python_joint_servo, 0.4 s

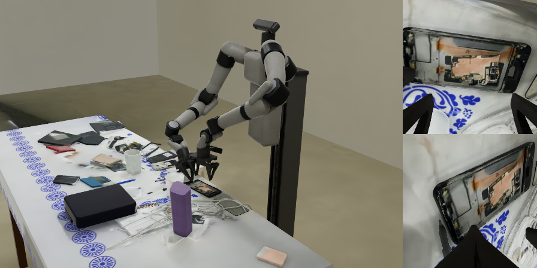R joints -18 16 -40 -80 -91 -62 -22, 371 72 32, -10 63 -77, -13 76 64, 0. L joints -49 54 -80 -108 -41 -4 -60, 340 141 72, 0 1 -100, -51 86 1, 74. Camera 928 1694 865, -33 -88 -34, -94 35 0
right.servo_j([-0.318, 0.281, -0.694, -1.397, -1.589, -1.084, -0.389])
right.gripper.move(0.000)
left.servo_j([-0.858, 0.943, -1.395, -1.890, -0.711, -0.069, -1.046])
left.gripper.move(0.074)

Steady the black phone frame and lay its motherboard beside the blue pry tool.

right.servo_j([-0.316, 0.276, -0.692, -1.387, -1.598, -1.084, -0.378])
left.servo_j([-0.836, 0.930, -1.396, -1.871, -0.729, -0.063, -1.026])
left.gripper.move(0.075)
